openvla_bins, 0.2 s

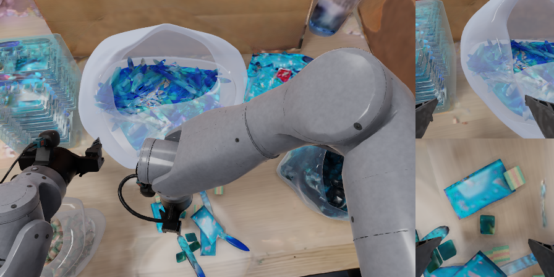R -64 162 810, 0 47 88, 16 -87 46, 82. L -264 10 719, 1 -45 89, 100 1 0, 83. Camera 843, 0 -47 -88

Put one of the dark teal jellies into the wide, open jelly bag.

128 128 129 128 129 127 237 128 128 128 128 128 128 255
